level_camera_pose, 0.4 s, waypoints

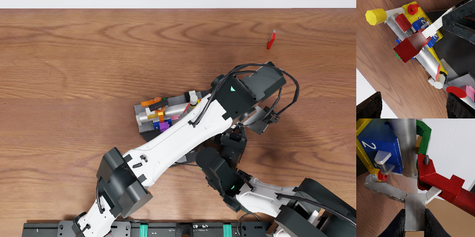R 176 803 252, 37 23 90, 0 -97 25, 18. L 140 709 289, 11 90 41, -53 41 -74, 59. Camera 908, 0 95 32, 100 0 0
R544701313537523590500403525018 L535677322511590541447541426059

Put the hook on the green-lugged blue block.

R544702313537524590499403526000 L535677322511590541447541426060
